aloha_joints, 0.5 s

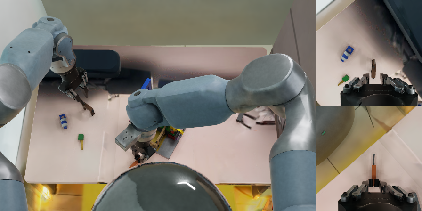R joints 22 79 -95 77 23 -17 -44, 399 23 18, -10 11 -99, 76 65 -1, 23. L joints -30 -79 119 -38 139 30 -56, 597 179 80, -12 -12 -99, 73 -68 0, 25. Camera 5 8 1215, 43 -5 -90, -11 -99 0
[-0.529, -1.385, 2.069, -0.665, 2.418, 0.527, -0.974, 0.24, 0.379, 1.380, -1.659, 1.348, 0.395, -0.303, -0.772, 0.23]

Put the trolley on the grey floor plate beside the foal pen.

[-0.529, -1.385, 2.069, -0.665, 2.418, 0.527, -0.974, 0.25, 0.353, 1.373, -1.632, 1.338, 0.370, -0.305, -0.785, 0.35]
